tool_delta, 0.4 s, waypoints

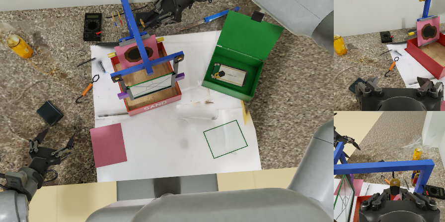R -62 713 432, -75 64 -18, -25 -2 97, 22. L -339 870 145, 16 58 80, 98 -1 -19, 89. Camera 1044, 0 97 24, 100 0 0

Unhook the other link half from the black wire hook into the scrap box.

R362452477509485494494
